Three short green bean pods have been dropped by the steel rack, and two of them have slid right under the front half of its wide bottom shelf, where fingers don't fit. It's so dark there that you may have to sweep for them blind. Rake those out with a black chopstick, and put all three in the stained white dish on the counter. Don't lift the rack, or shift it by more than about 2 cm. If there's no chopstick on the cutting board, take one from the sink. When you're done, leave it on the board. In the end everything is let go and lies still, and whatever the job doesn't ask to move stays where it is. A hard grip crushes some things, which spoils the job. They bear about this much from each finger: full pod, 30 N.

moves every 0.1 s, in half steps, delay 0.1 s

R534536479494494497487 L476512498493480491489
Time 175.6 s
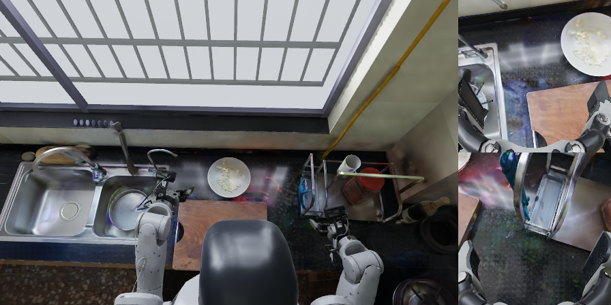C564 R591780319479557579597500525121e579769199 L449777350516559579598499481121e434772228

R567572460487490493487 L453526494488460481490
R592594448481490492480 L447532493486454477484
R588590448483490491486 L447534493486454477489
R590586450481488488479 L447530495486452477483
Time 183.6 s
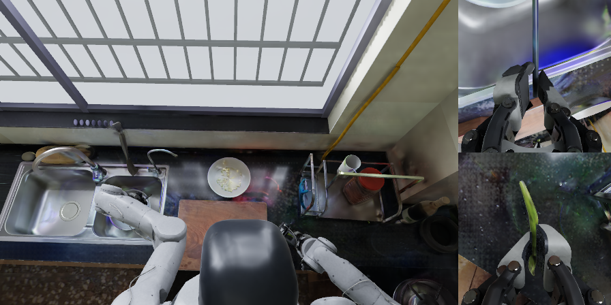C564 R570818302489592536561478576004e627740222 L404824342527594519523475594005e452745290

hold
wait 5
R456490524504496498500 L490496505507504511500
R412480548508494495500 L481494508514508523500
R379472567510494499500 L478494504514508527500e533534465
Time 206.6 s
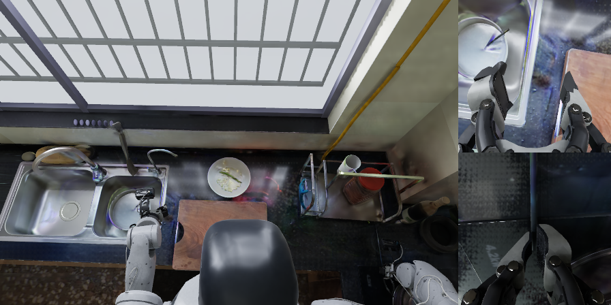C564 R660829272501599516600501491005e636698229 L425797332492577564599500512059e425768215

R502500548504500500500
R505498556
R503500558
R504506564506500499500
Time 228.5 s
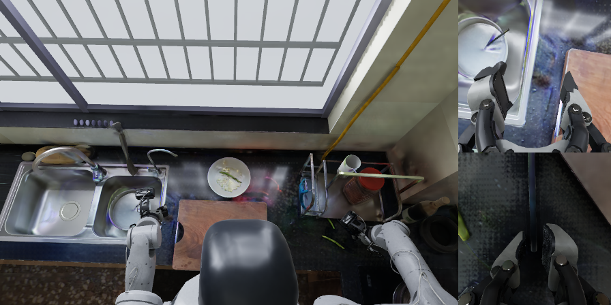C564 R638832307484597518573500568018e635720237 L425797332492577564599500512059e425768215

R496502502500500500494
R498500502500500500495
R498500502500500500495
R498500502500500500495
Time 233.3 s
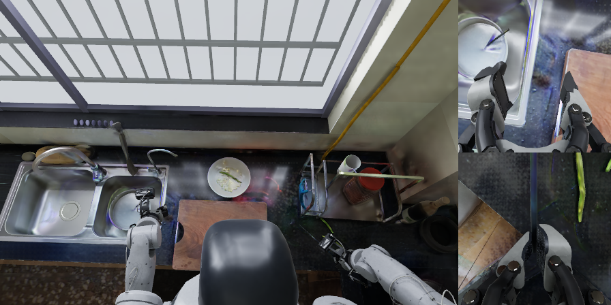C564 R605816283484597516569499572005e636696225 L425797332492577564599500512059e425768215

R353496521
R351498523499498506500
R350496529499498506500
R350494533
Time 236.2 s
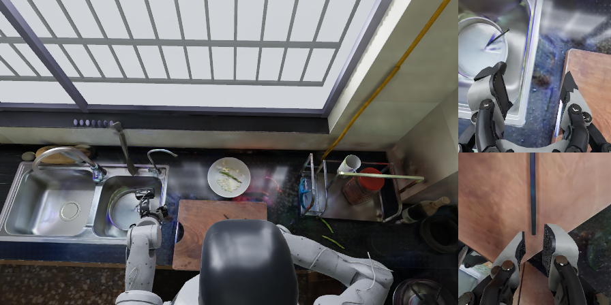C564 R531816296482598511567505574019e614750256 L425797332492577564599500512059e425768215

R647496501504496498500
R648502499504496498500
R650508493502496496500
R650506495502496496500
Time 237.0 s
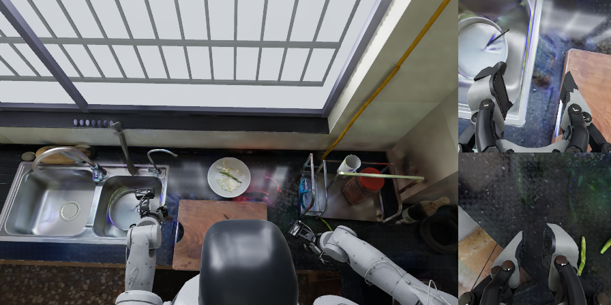C564 R583815296477596514559502581019e636713233 L425797332492577564599500512059e425768215

R628520499500496496510
R619524502500496498510
R609528505502494500515
R609530505502494498511
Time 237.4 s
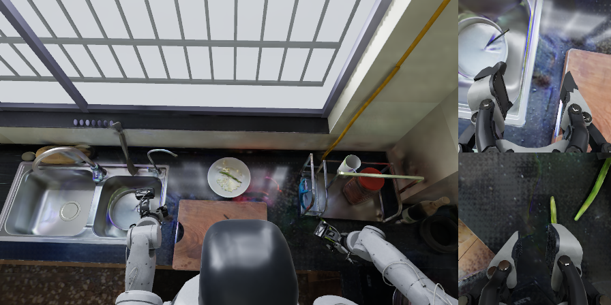C564 R608819298476596515555501583030e637707229 L425797332492577564599500512059e425768215

R564520500500498498506
R518510498
R492504497
R496504496
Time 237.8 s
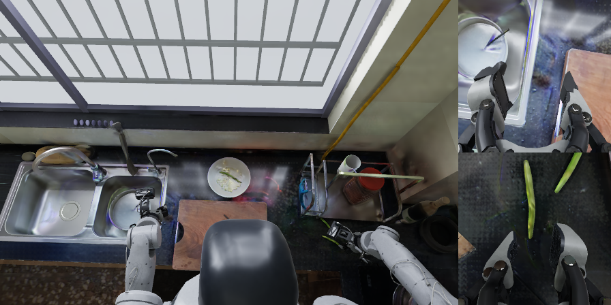C564 R619821299477596516554499584038e637707230 L425797332492577564599500512059e425768215

R496504496
R495504494
R498502496
hold
hold
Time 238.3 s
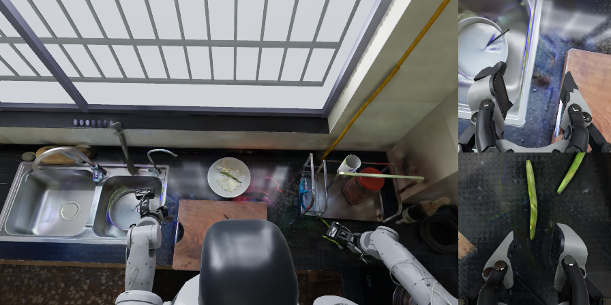C564 R619822298477596515554500584038e637708230 L425797332492577564599500512059e425768215

hold
R490514505
R483530510498498500500
R483538510
R487536507
R494528503
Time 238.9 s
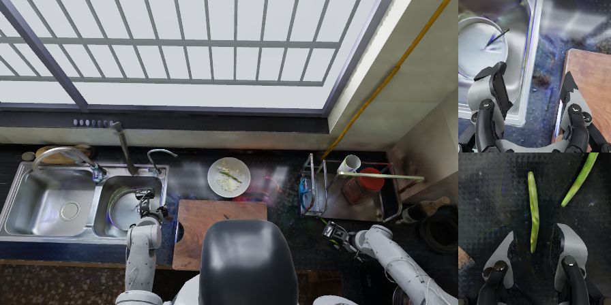C564 R616827299477596514553501585038e636713232 L425797332492577564599500512059e425768215

R498522502
R500516502
R500510502
R502506500500500500495
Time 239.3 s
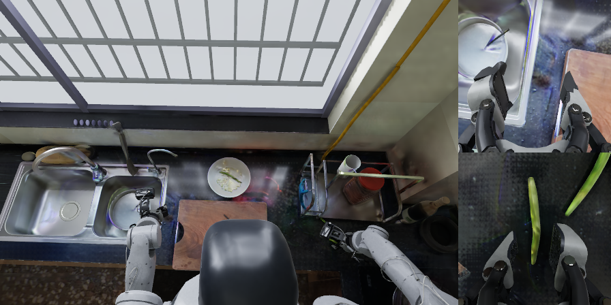C564 R615831300477596514553501585038e636716234 L425797332492577564599500512059e425768215

R502504500500500500495
R502504500500500500494
R502502500500500500494
R502502500500500500494
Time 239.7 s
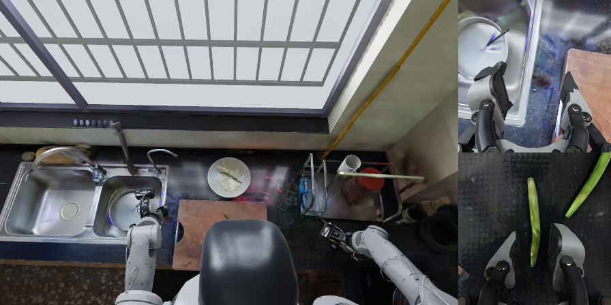C564 R615832300476596514553501585032e636716234 L425797332492577564599500512059e425768215

R502502500500500500494
R502502500500500500494
R502502500500500500494
R502500500500500500494
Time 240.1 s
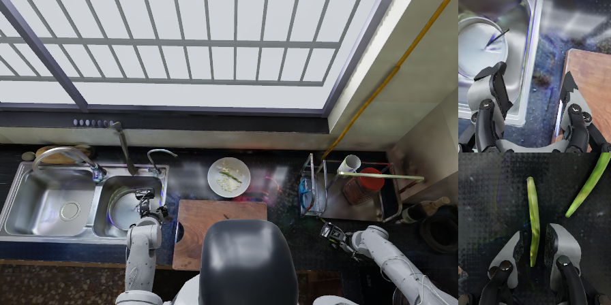C564 R615832300476596514553501585024e636716234 L425797332492577564599500512059e425768215

R500500500500500500494
R500500500500500500494
R500500500500500500494
R500500500500500500494
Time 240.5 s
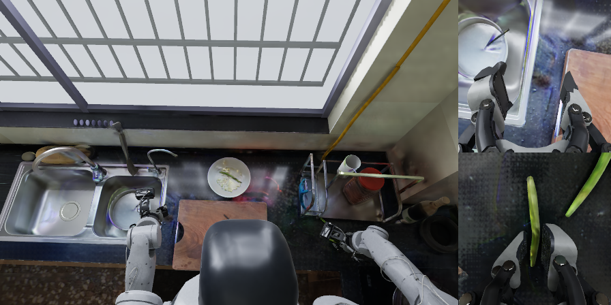C564 R615832300476596514553501585016e636717234 L425797332492577564599500512059e425768215

R500500500500500500495
R500500500500500500495
R500500500500500500495
R500500500500500500495
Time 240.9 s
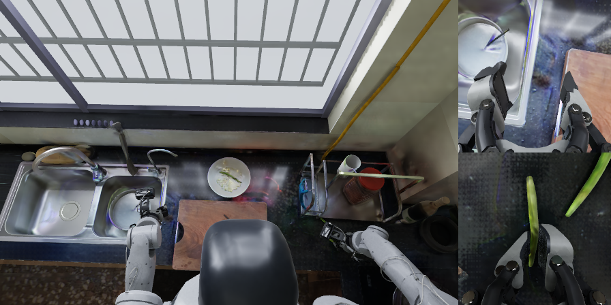C564 R615832300476596514553501585008e636717234 L425797332492577564599500512059e425768215

R500500500500500500495
R500500500500500500495
R500500500500500500495
R500500500500500500507
hold
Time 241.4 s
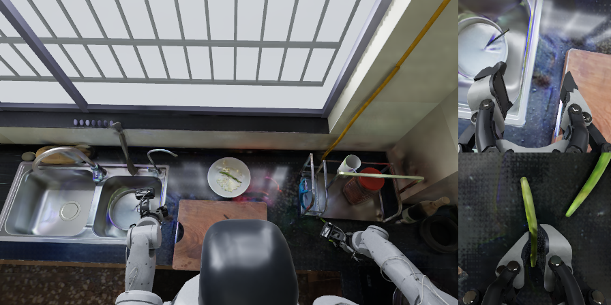C564 R615832300476596514553501585006e636716234 L425797332492577564599500512059e425768215

hold
hold
R496466500
R492432501
R451426508504500500500
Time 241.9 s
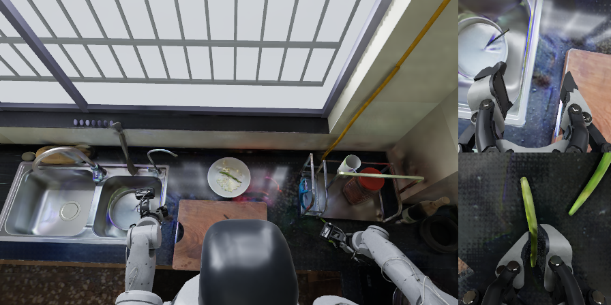C564 R614829299476596513553502585006e636715233 L425797332492577564599500512059e425768215

R411442510506498497500
R374456507506496499500
R367464512506496499500
R357470519506494501500
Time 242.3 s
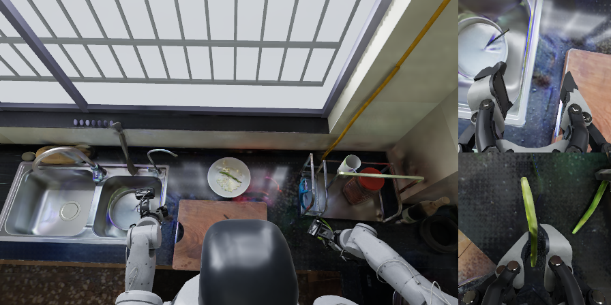C564 R597818300479596516553498585006e636712232 L425797332492577564599500512059e425768215

R354472527506494503500
R353474541506494503500
R354476553508494503500
R355480569510494503500e440624570
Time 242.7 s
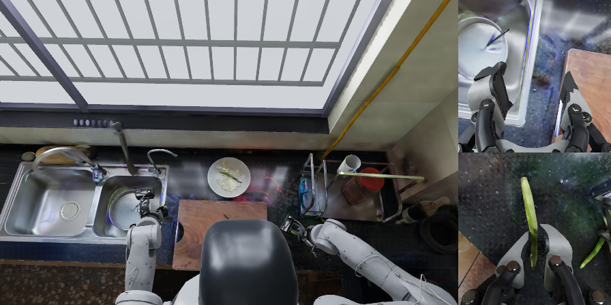C564 R571814306480596518551495586006e633725241 L425797332492577564599500512059e425768215

R358484577510494501500e420624577
R363494584506498503500
R368494592506496503500
R378494601508496501500
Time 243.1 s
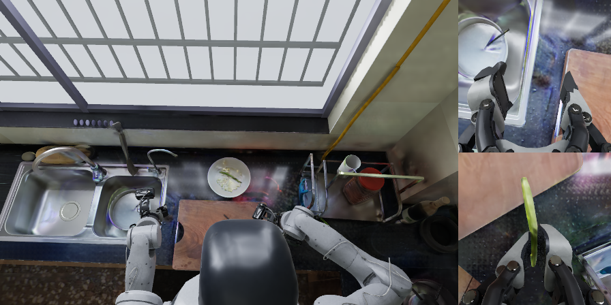C564 R545813321480595523548489587006e617746256 L425797332492577564599500512059e425768215

R382496603508496501500
R389498608506496501500
R393498610506496499500
R395498612506498499500
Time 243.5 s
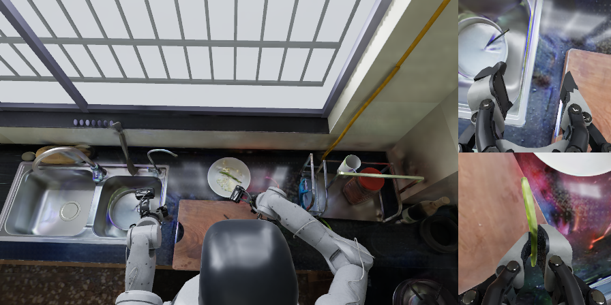C564 R524814342480594526546485587006e596752274 L425797332492577564599500512059e425768215

R395498610506498499500
R410510598506498499500
R421520585504498500500
R451542557
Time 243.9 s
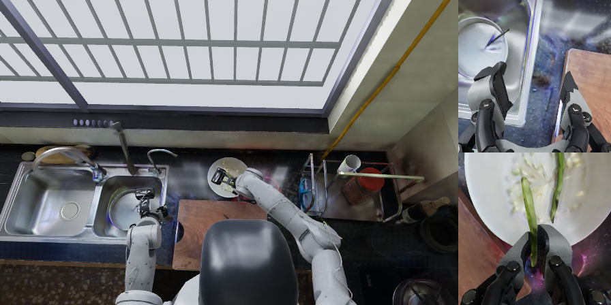C564 R505816363480593530545482588006e572749287 L425797332492577564599500512059e425768215

R471554537
R489550517
R495534507
R496514504
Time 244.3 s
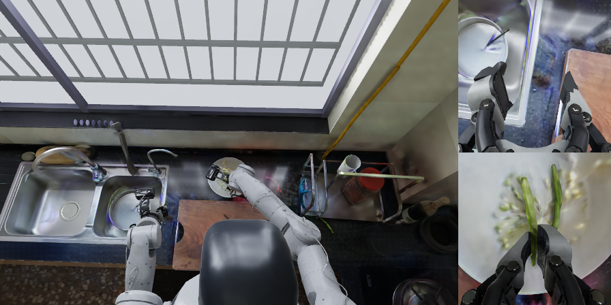C564 R500826370480593530545482588006e558745289 L425797332492577564599500512059e425768215

hold
R500496504
R500496502
hold
